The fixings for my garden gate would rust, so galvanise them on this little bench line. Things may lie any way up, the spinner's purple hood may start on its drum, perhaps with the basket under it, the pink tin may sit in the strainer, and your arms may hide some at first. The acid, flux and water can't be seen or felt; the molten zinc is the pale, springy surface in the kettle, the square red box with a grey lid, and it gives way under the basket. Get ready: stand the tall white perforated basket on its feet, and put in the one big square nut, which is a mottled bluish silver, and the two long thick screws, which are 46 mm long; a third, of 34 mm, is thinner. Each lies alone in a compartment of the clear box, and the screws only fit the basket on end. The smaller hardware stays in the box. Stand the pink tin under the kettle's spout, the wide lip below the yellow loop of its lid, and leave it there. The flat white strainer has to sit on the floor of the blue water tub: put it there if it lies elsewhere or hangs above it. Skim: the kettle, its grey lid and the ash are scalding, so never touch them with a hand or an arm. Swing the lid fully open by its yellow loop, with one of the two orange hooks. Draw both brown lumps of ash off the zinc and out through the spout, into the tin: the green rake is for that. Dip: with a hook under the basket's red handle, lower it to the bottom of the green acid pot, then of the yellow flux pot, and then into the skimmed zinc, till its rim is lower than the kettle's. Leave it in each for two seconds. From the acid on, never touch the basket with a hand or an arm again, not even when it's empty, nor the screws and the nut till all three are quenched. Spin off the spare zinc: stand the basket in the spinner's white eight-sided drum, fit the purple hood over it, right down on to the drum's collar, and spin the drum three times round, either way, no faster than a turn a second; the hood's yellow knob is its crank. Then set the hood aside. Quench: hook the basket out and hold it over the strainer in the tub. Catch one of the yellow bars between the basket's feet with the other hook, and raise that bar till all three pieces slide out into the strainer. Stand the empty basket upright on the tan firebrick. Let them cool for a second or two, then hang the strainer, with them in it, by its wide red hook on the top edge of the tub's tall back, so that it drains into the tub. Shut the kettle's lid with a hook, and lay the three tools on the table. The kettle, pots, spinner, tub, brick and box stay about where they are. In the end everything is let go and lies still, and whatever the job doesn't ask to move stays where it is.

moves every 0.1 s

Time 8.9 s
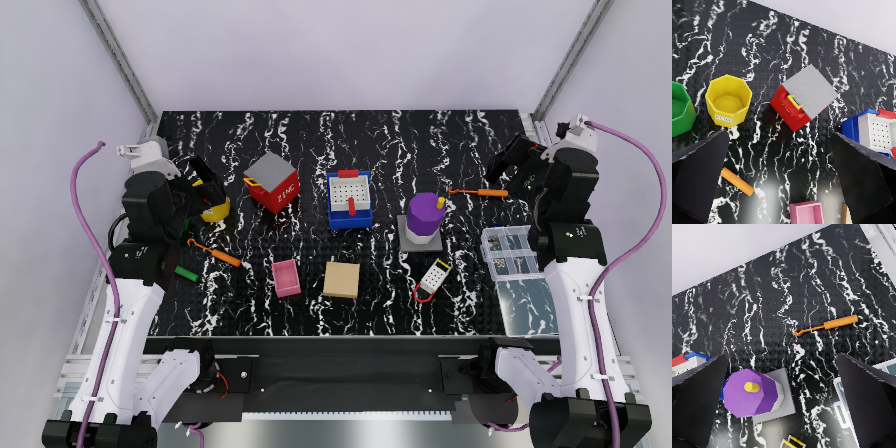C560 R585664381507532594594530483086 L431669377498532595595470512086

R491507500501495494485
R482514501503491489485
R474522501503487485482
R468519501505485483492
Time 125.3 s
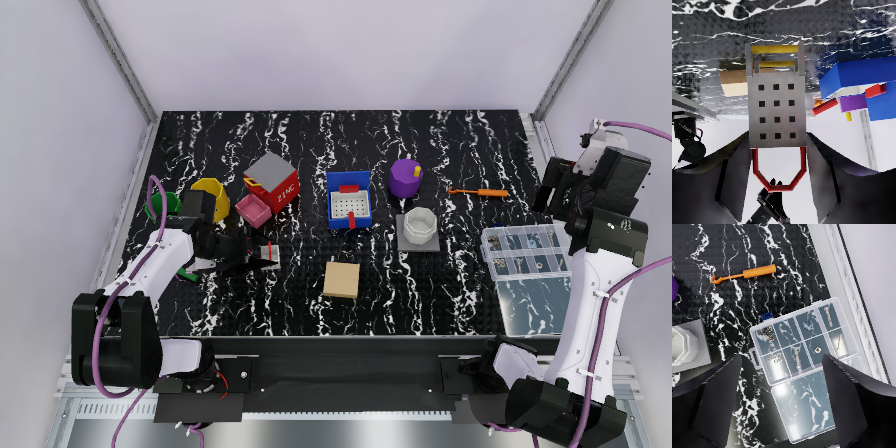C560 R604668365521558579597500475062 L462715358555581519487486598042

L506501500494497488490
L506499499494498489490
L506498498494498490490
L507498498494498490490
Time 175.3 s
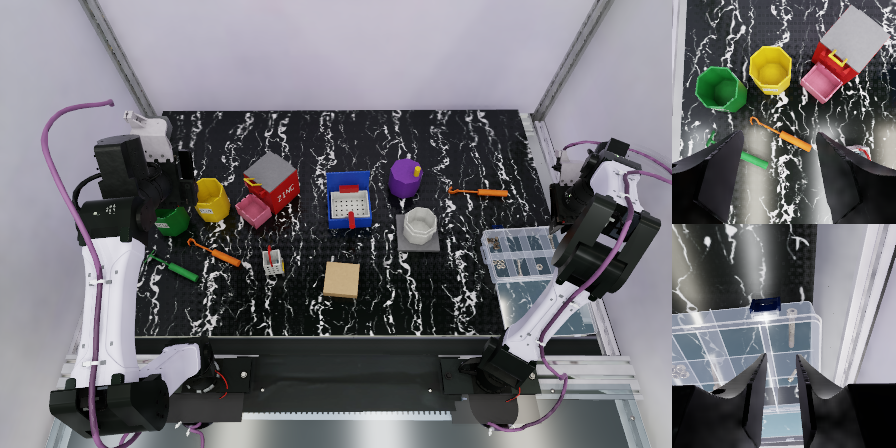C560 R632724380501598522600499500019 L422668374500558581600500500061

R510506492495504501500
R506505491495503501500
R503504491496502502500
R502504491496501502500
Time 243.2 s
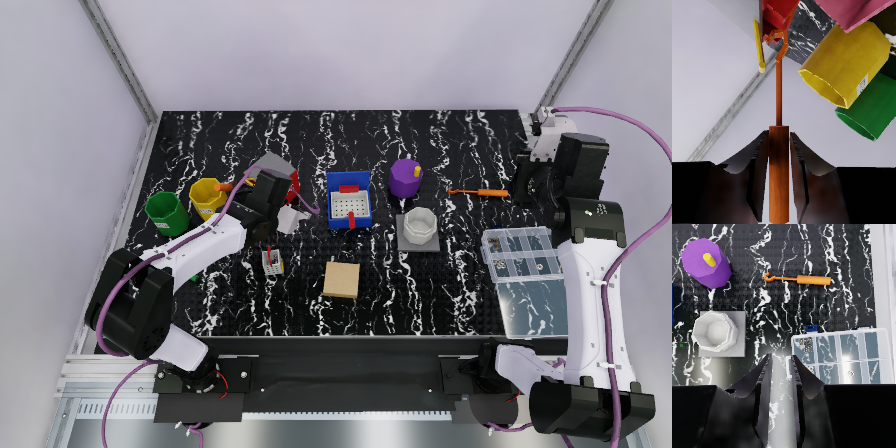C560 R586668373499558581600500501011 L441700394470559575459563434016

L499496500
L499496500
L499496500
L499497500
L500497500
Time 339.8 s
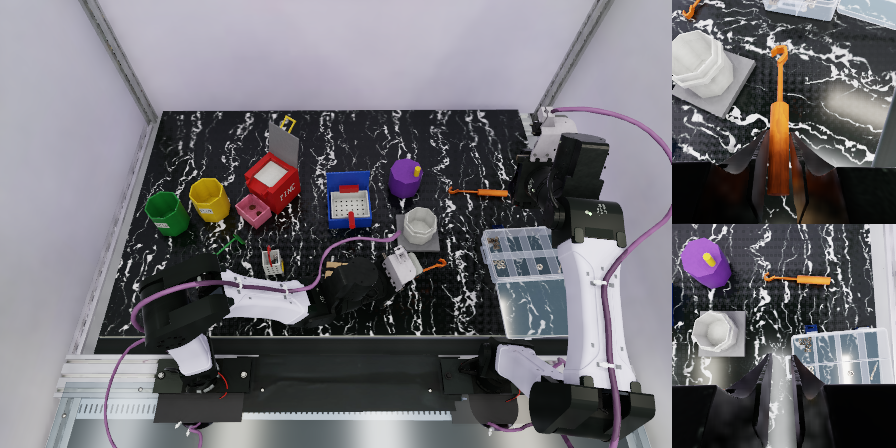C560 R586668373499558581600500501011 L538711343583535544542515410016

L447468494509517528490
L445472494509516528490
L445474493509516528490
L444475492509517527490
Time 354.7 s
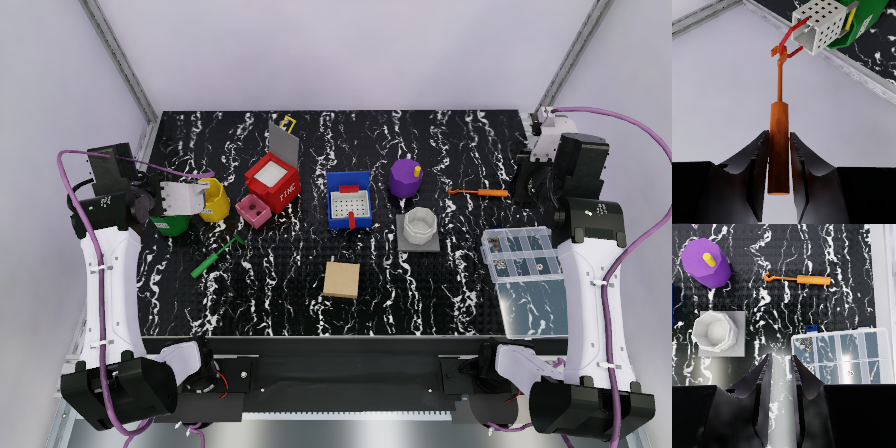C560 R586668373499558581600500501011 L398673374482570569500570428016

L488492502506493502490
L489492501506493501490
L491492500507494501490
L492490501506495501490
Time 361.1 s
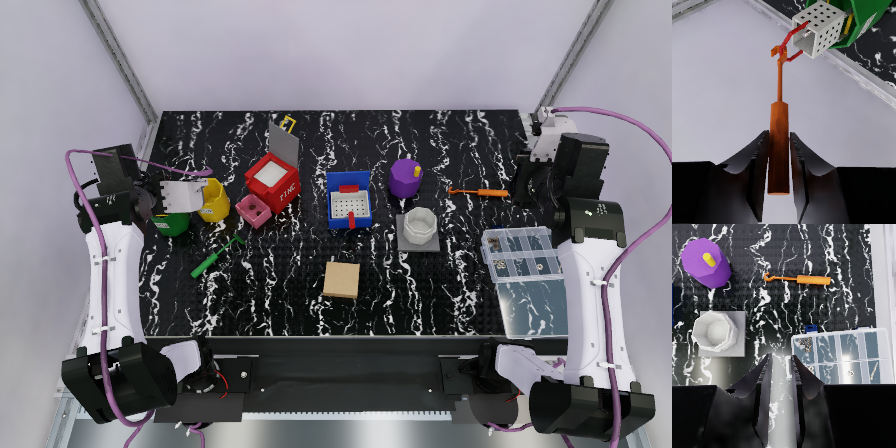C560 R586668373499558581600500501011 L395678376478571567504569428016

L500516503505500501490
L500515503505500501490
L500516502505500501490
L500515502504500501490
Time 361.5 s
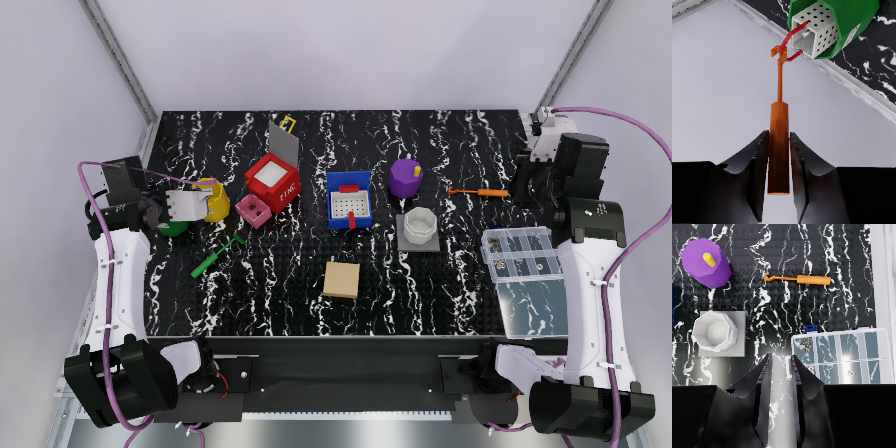C560 R586668373499558581600500501011 L395686376478571567505569428016

L500514502504500501490
L500507502504500501490
L500505502505500501490
L500503501505500501490
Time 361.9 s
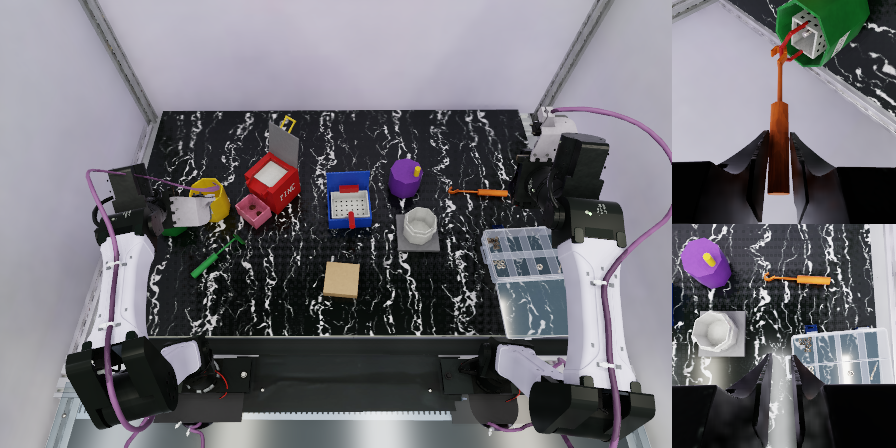C560 R586668373499558581600500501011 L396690376478572566505569428016

L500504501504500501490
L500502500503500501490
L500502501503500501490
L500503501503500501490
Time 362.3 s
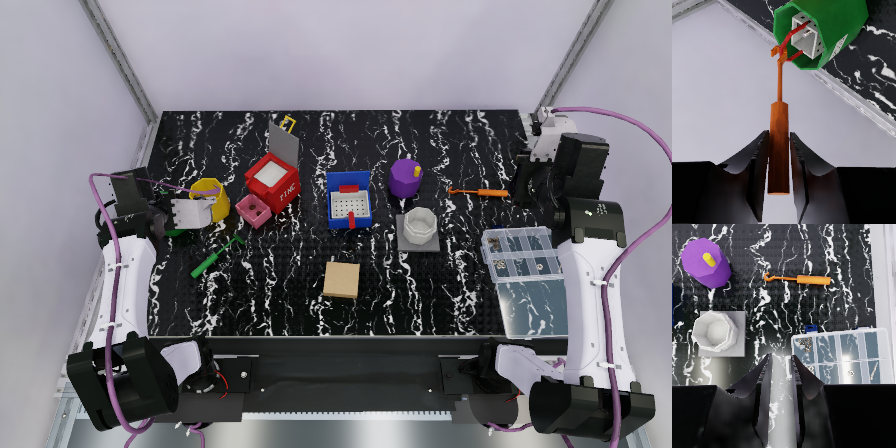C560 R586668373499558581600500501011 L396692376478571567504569428016

L500505501503500501490
L500504500
L500504499
L501504498
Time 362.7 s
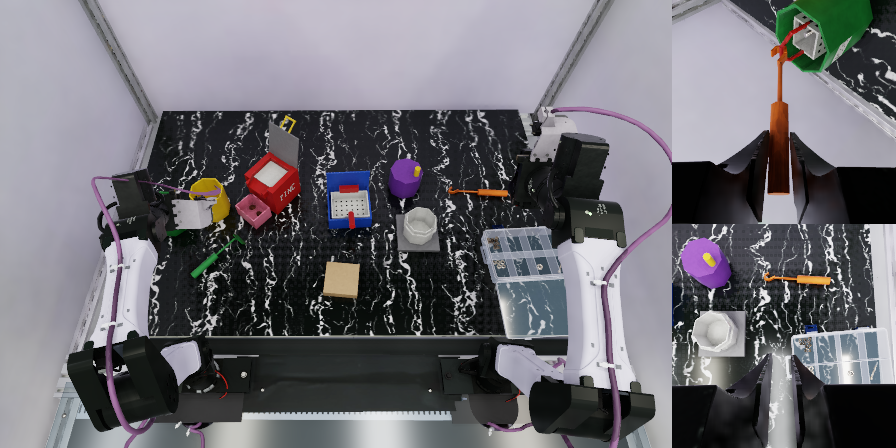C560 R586668373499558581600500501011 L395693377478569568504571429016

L501504497
L501504497
L501504497
L501504497
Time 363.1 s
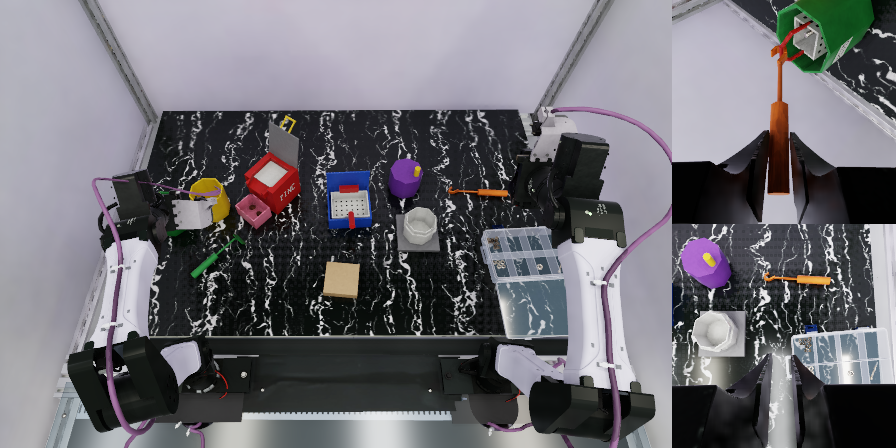C560 R586668373499558581600500501011 L395693377478569569504571430016

L501504497
L501503498
L500502499
hold
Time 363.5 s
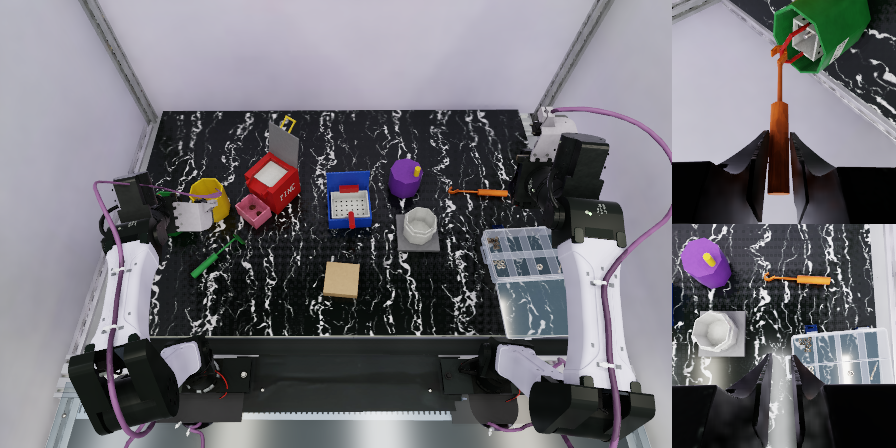C560 R586668373499558581600500501011 L396694376478569569504571430016

hold
hold
hold
hold
hold
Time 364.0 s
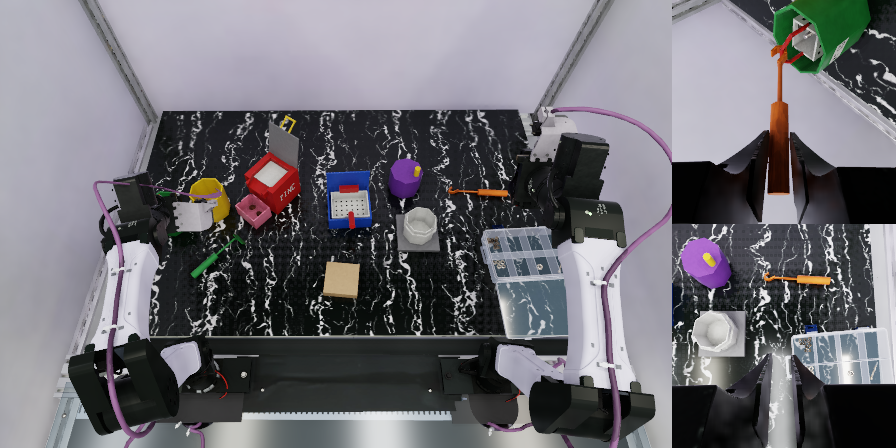C560 R586668373499558581600500501011 L396694376478569569504571430016

hold
hold
hold
hold
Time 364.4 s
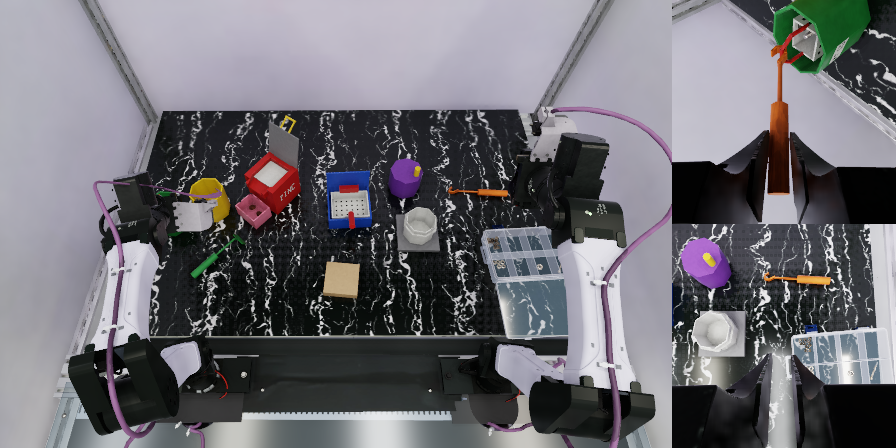C560 R586668373499558581600500501011 L396694376478569569504571430016

hold
hold
hold
hold
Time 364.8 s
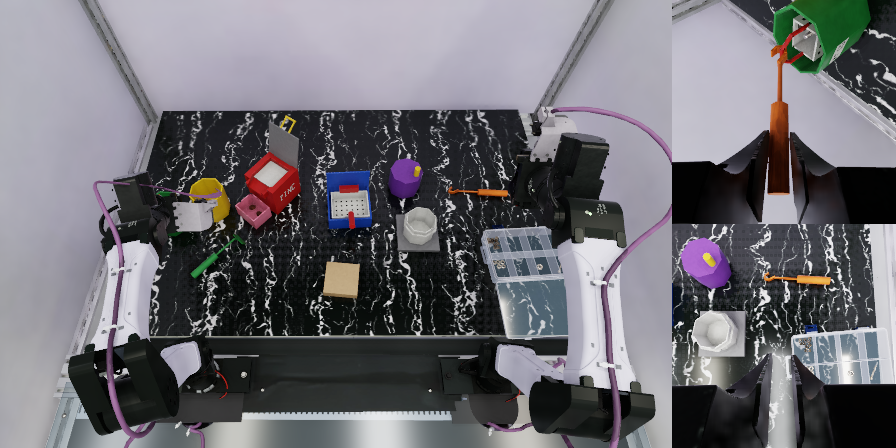C560 R586668373499558581600500501011 L396694376478569569504571430016

hold
hold
hold
hold
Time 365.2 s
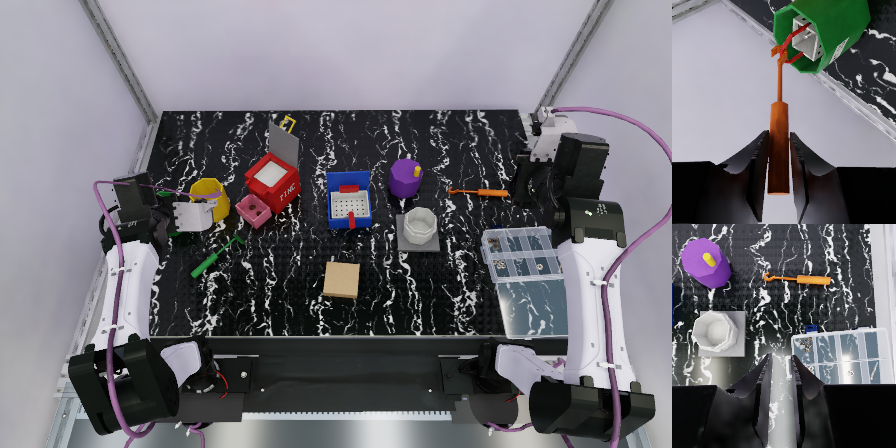C560 R586668373499558581600500501011 L396694376478569569504571430016

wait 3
L500497499
L500495498501500500490
L501492498502500500490
L501489497503500501490
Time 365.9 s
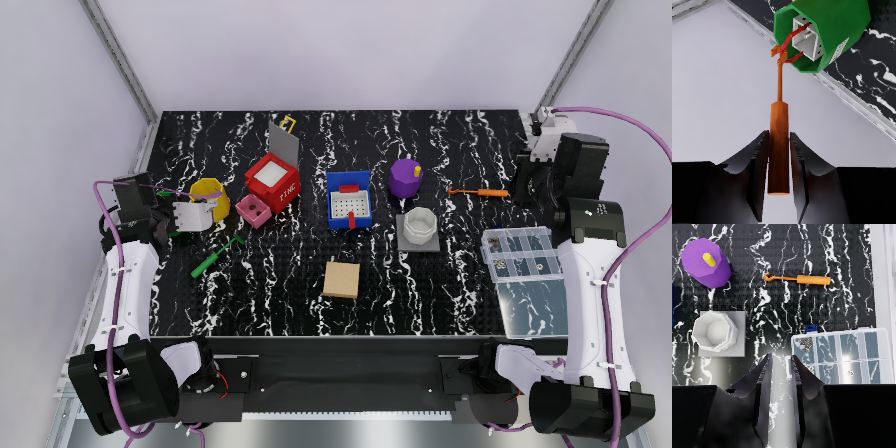C560 R586668373499558581600500501011 L396693376478569569504572430016

L501480496504500501490
L501473496504500501490
L501471495502500500490
L501466495501500500490
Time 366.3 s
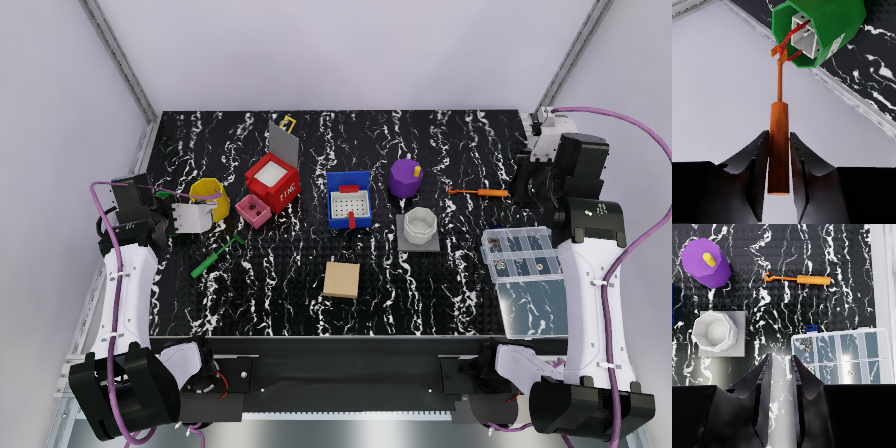C560 R586668373499558581600500501011 L396691374478570568504571429016

L501461498500500500490
L501460499499500500490
L500460500
L500461501498500499490
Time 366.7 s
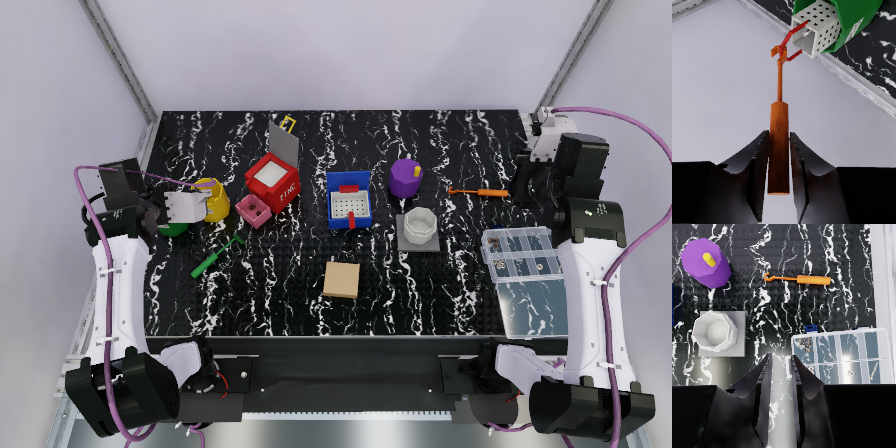C560 R586668373499558581600500501011 L396681374478570568504570429016

L503458505501501499490
L508454509504502500490
L515452510509504500490
L522453510513506501490
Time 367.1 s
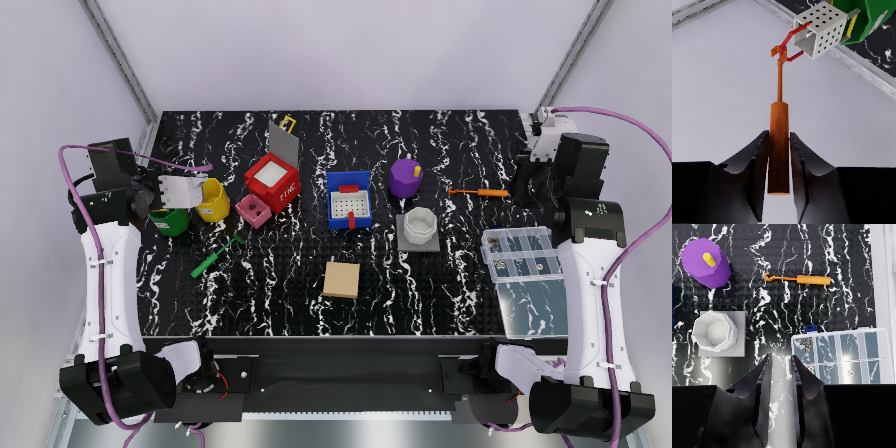C560 R586668373499558581600500501011 L398670377479568570501572431016

L529463512517508500490
L534469514521509500490
L535478514523509500490
L534489514523509499490
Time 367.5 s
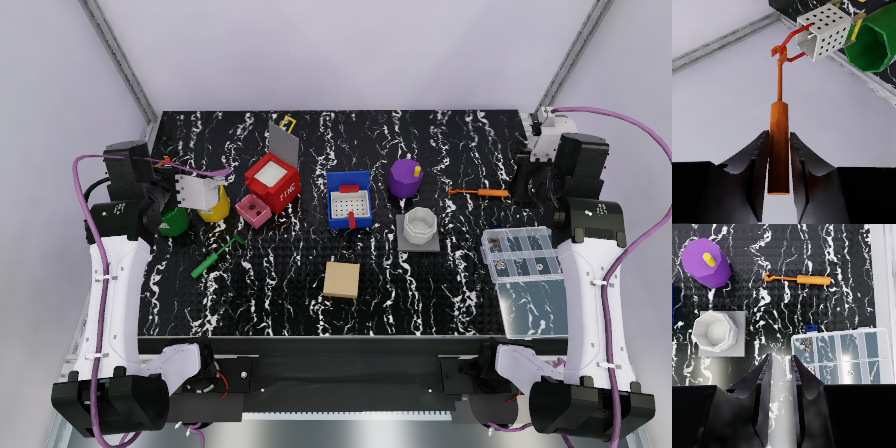C560 R586668373499558581600500501011 L409667379488559580493580440016

L527498513518507498490
L519499512516504498490
L513494510514503498490
L509492508512501498490
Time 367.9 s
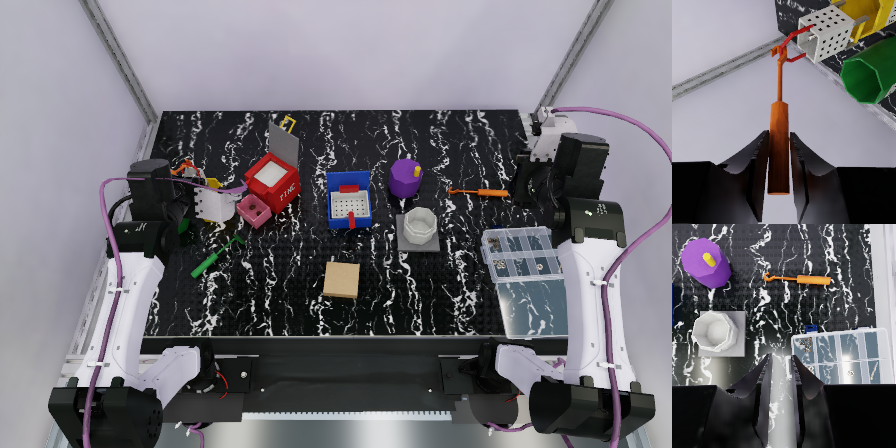C560 R586668373499558581600500501011 L415674381494554584490583446016

L505490505510500498490
L504490504508500498490
L503491503507500498490
L503492502506500499490
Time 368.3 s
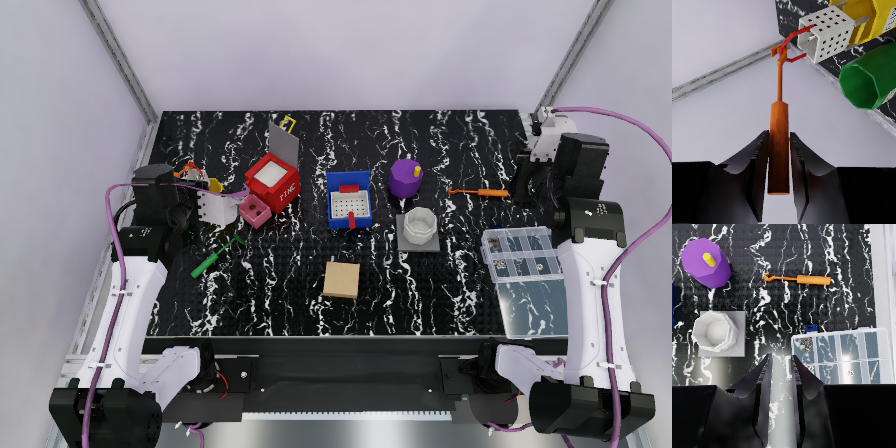C560 R586668373499558581600500501011 L416676381494553584490584447016

L503492503506500499490
L503491503506500499490
L502491503506500498490
L501491503506500499490
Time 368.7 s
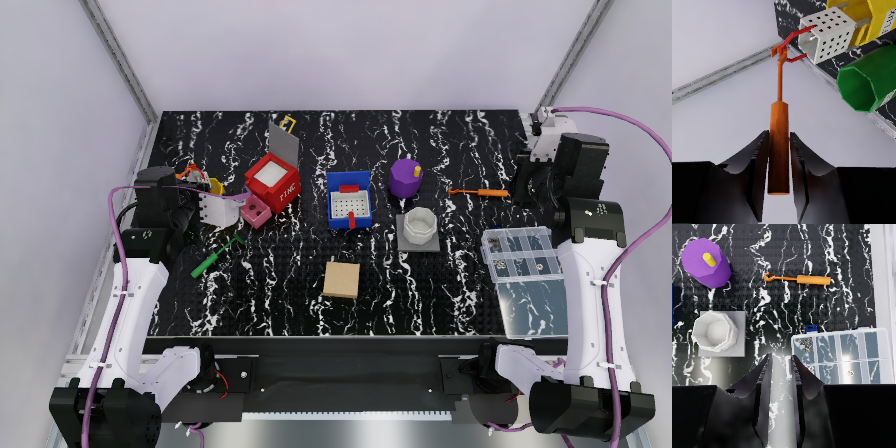C560 R586668373499558581600500501011 L416677381495553585490584447016

L501492503505500499490
L501491503505500499490
L501491502504500499490
L501491502504500499490
L501491502504500499490
L501491502504500499490
L501491502504500499490
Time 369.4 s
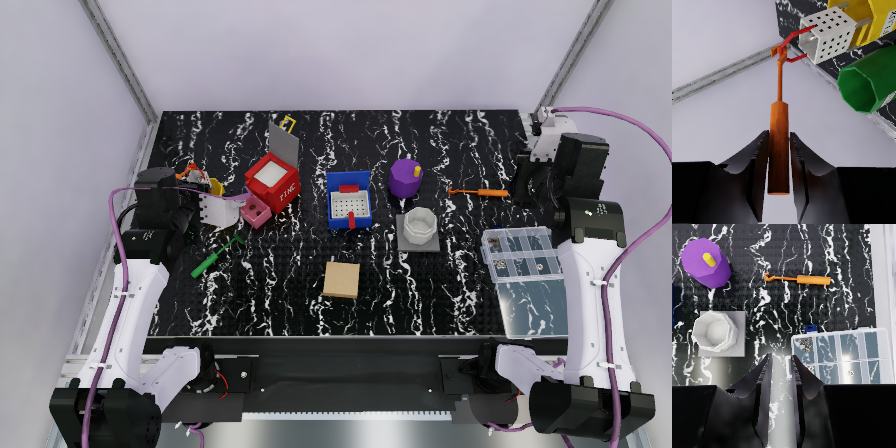C560 R586668373499558581600500501011 L416677381495552585490585448016

L501491502504500499490
L500492502503499499490
L500494502
L500496501
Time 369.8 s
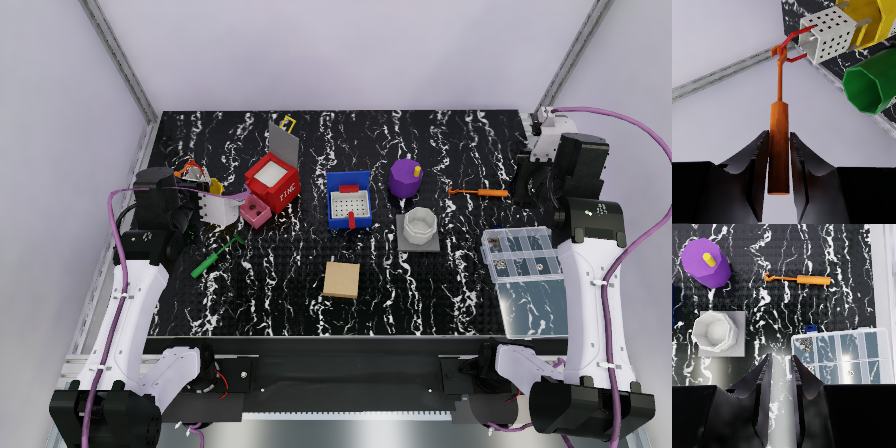C560 R586668373499558581600500501011 L416676381495550586490586450016

L501497501
L501498501
L501497501
L500497501
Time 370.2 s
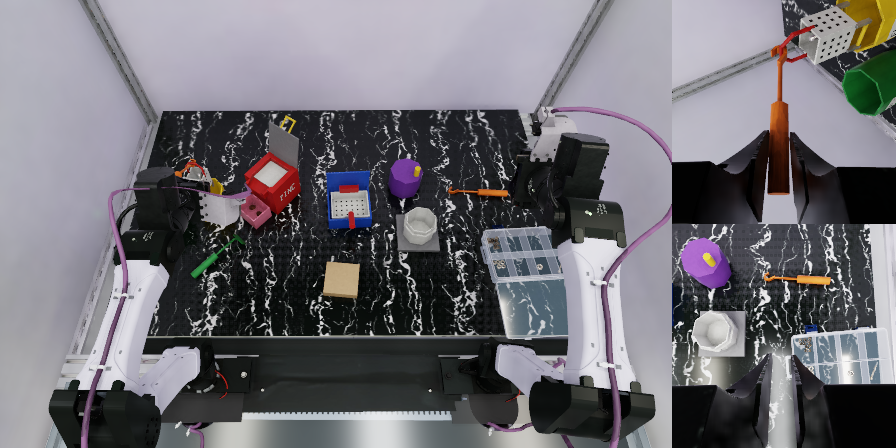C560 R586668373499558581600500501011 L417676381495550586491586450016

L499497501
L499497501
L499497501
L500497501
L500498501
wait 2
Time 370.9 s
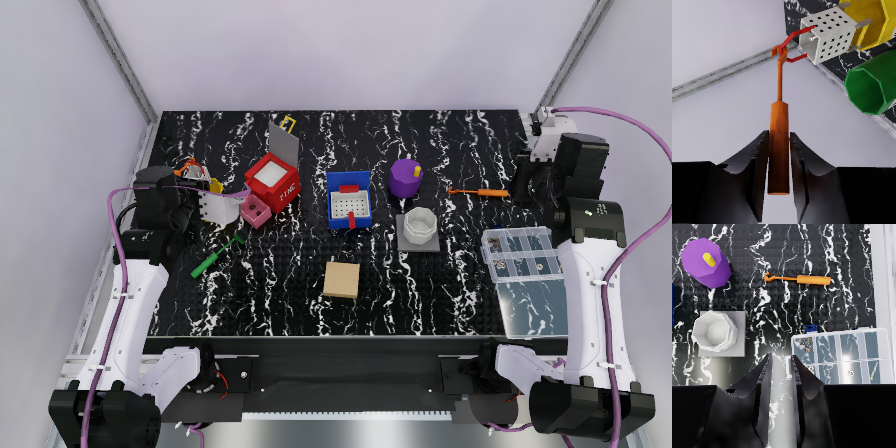C560 R586668373499558581600500501011 L417675382495550587491586450016

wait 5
L500502501
L500504503499501500490
L500504504
L501503505
L501502505499501500490
L500501506
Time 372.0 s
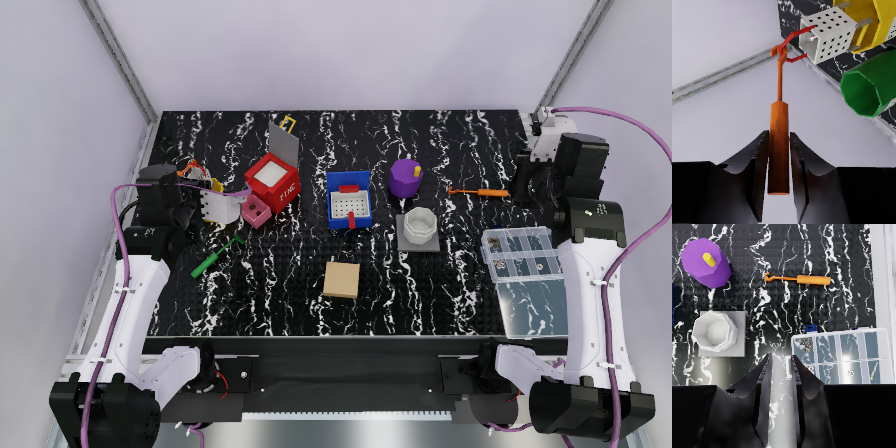C560 R586668373499558581600500501011 L417677383495552585491585448016

L501501506499501500490
L502502505
L502502503
L501502502499501500490
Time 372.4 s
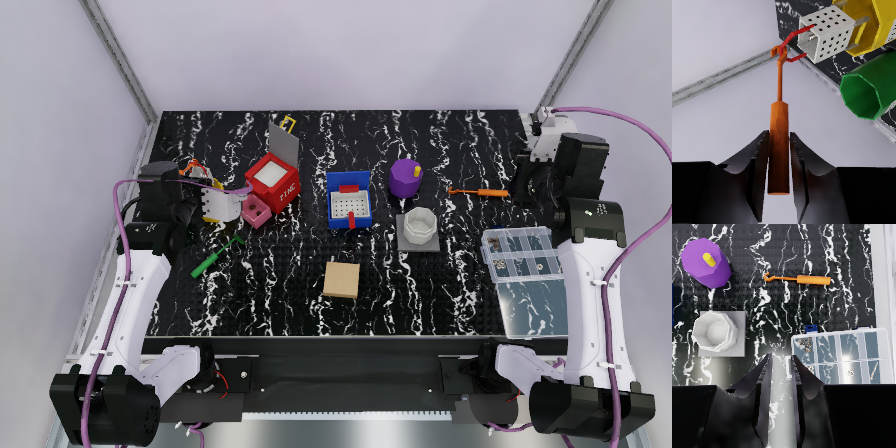C560 R586668373499558581600500501011 L417678384495553585491584447016

L500503500
L499503499
L499503499
L500503499
L501503499
L501503499
L500503499
L500503499
L501503499
L501503499
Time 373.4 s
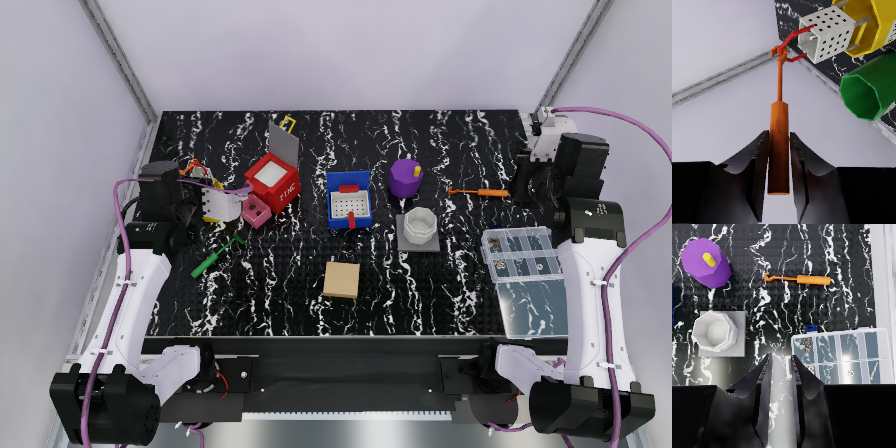C560 R586668373499558581600500501011 L417678384495553585491584447016

L501503499
L500503499
L500503499
L499503498
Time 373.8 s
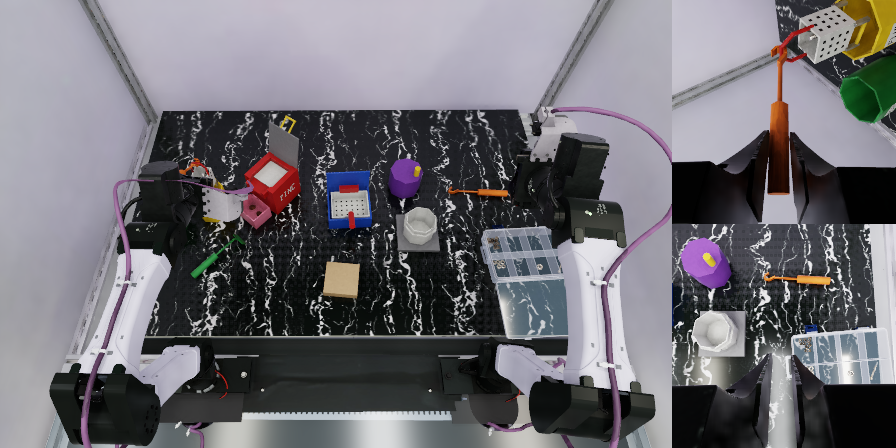C560 R586668373499558581600500501011 L417678384496553585490584447016

L499503498
L499502499
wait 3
L500505500
L500509500
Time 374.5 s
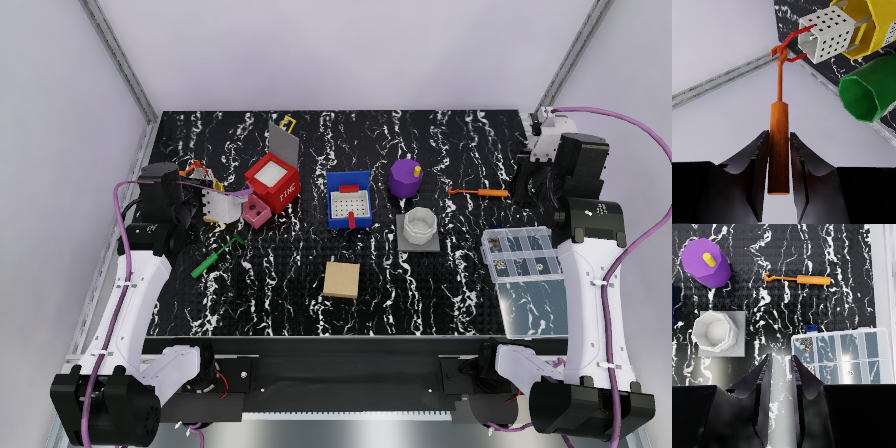C560 R586668373499558581600500501011 L417679384496553585490584447016

L500510500
L500509500501499500490
L500508501503499500490
L500509502504499500490
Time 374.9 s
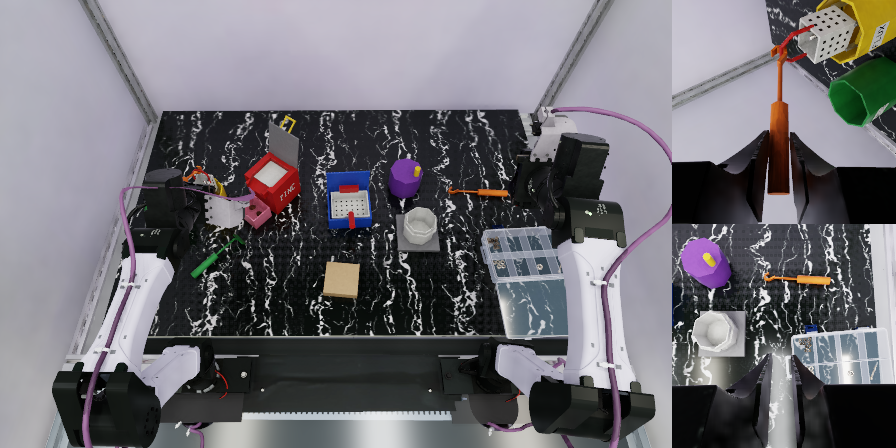C560 R586668373499558581600500501011 L417683384496554584490583446016

L500513502503499500490
L500515502
L499514502
L499514502
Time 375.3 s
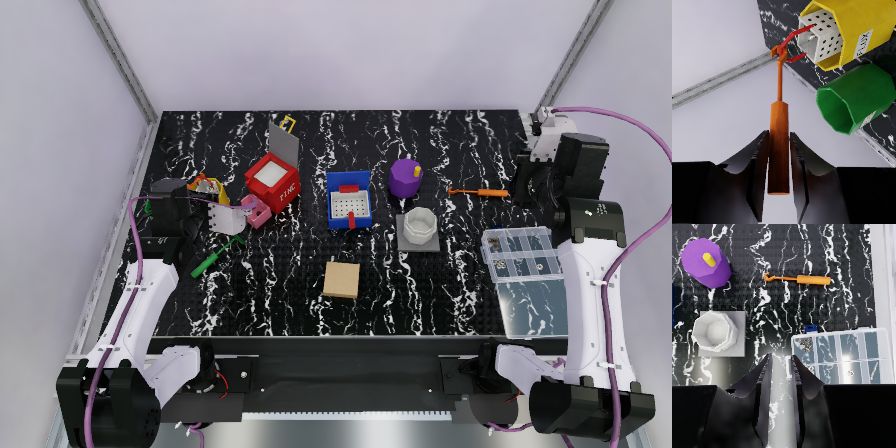C560 R586668373499558581600500501011 L417690383496554584490583446016

L499513502
L499511502502499500490
L499506502
L499505503
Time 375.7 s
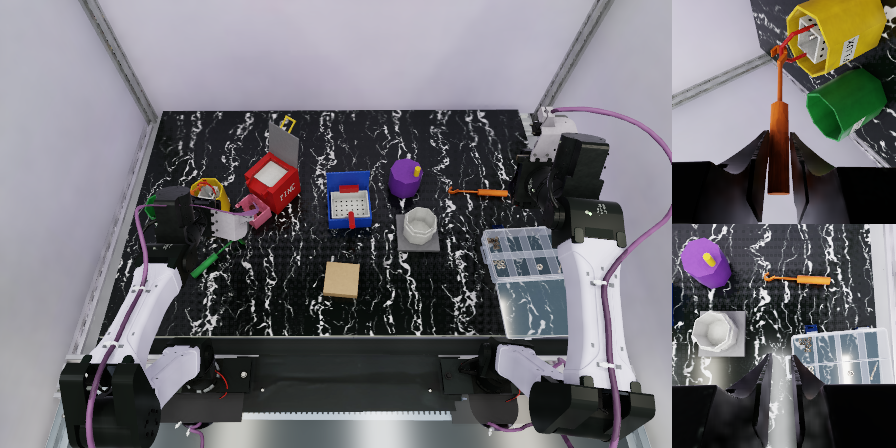C560 R586668373499558581600500501011 L417695383496554584490584446016

L499505503501499500490
L499507502
L499509502
L499510502
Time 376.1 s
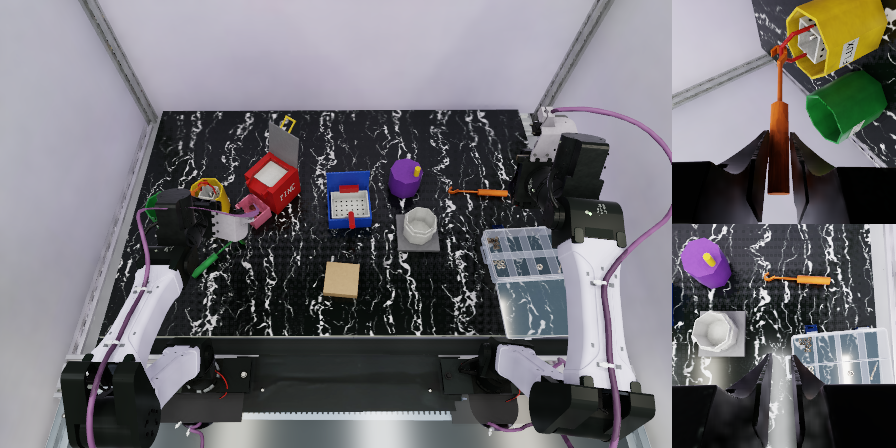C560 R586668373499558581600500501011 L417696383496553585490584447016

L499510502
L499508502
L499505502
L499503502
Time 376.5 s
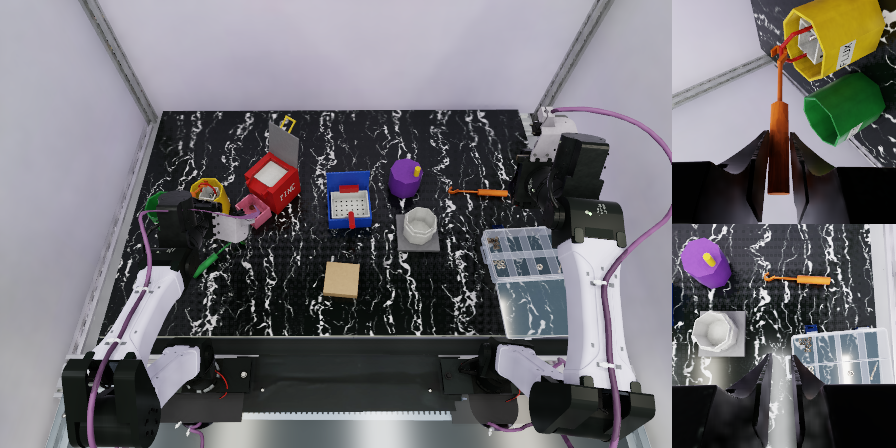C560 R586668373499558581600500501011 L417697383496552585490585448016

L499503501
L499503501
L499503501
L499503501
L499503502
L499502501
L499503501
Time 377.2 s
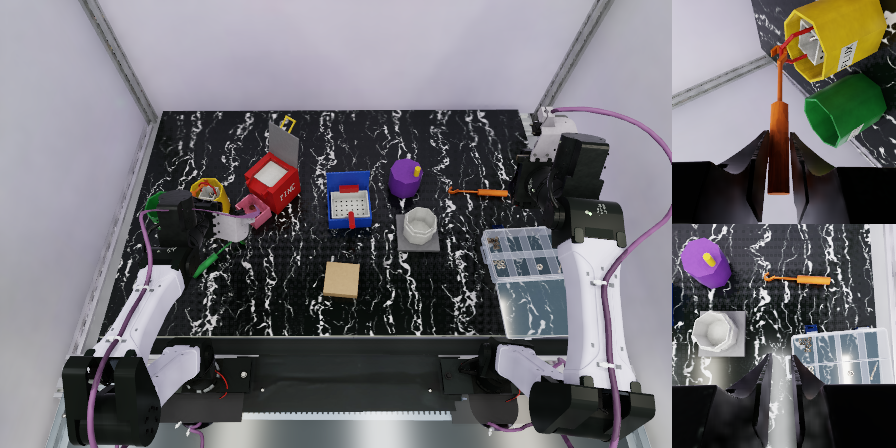C560 R586668373499558581600500501011 L417697384496552585490585448016

L499502499
hold
hold
hold
hold
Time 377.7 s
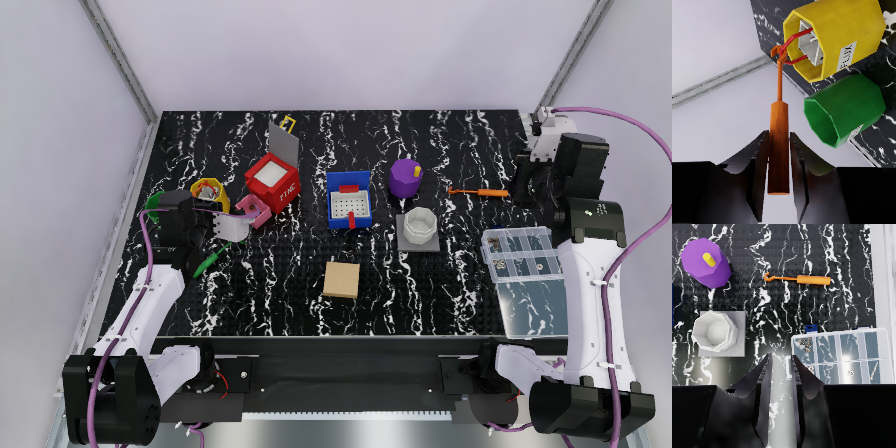C560 R586668373499558581600500501011 L417697384496552585490585448016

hold
hold
hold
hold
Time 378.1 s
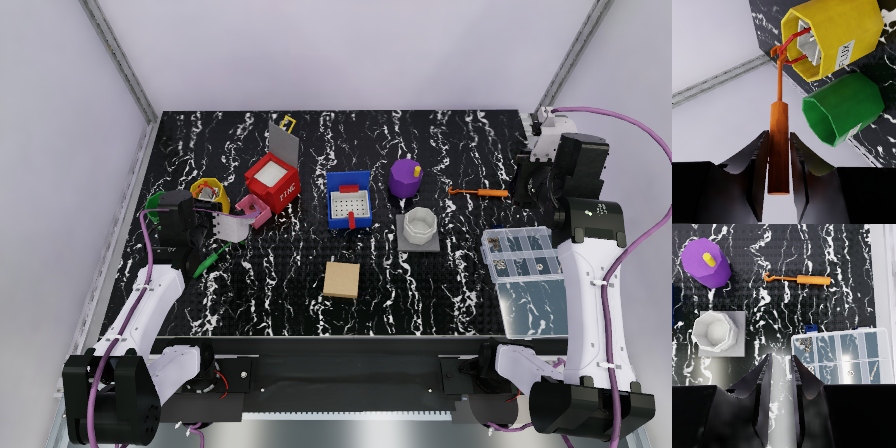C560 R586668373499558581600500501011 L417698384496553585490584447016

hold
hold
hold
hold
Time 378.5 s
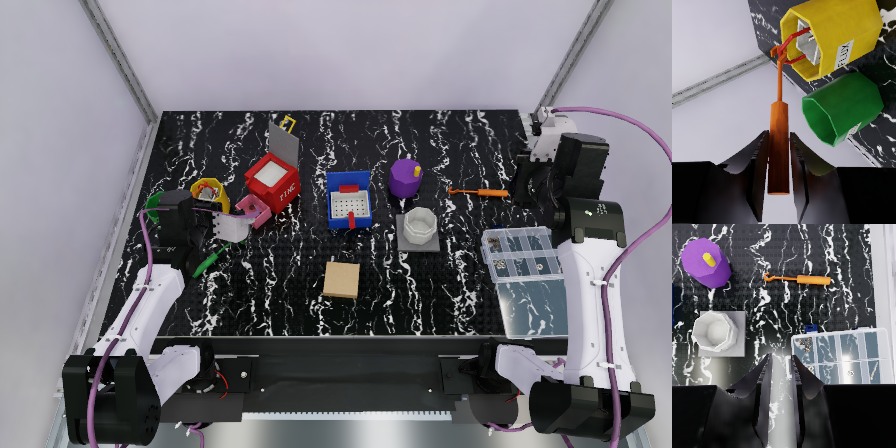C560 R586668373499558581600500501011 L417698384496553585490584447016

hold
hold
hold
hold
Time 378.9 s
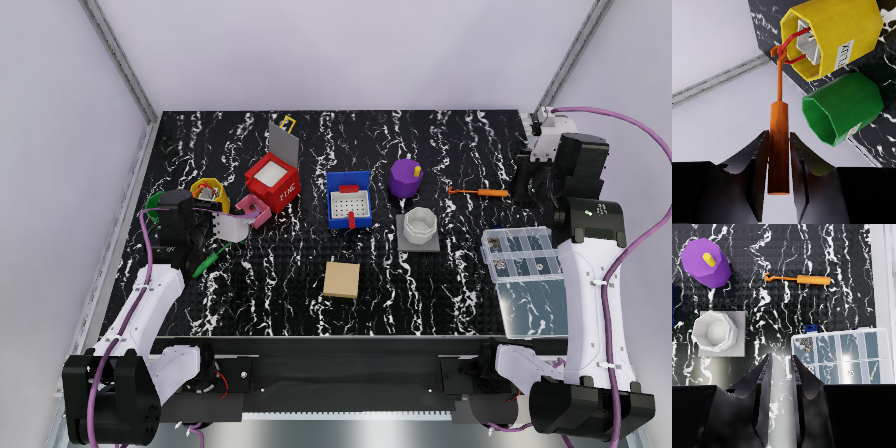C560 R586668373499558581600500501011 L417698384496553585490584447016

hold
hold
hold
hold
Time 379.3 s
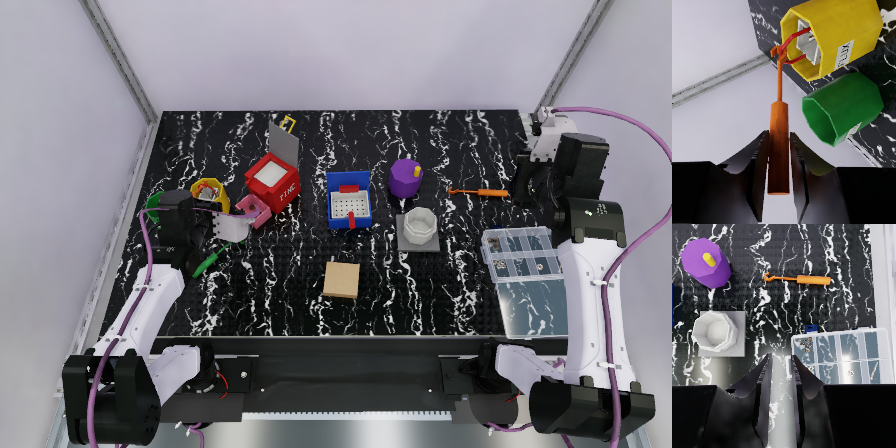C560 R586668373499558581600500501011 L417698384496553585490584447016

hold
L500497500
L500493499502500500490
L500491499503500500490
L500489498504500500490
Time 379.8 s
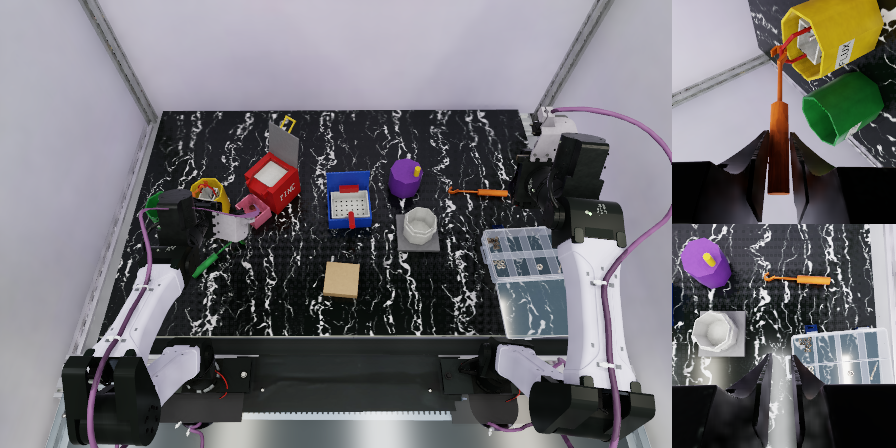C560 R586668373499558581600500501011 L417697383496553584490584446016

L500480498505500500490
L500472498505500500490
L500469497503500500490
L500467497503500500490
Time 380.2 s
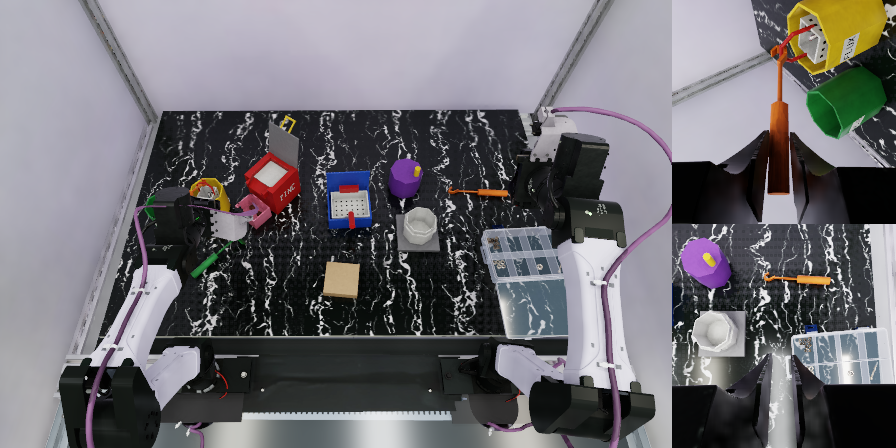C560 R586668373499558581600500501011 L417693382496553584491584446016

L500468498501500501490
L500471497498500501490
L500468499
L500467500497500501490
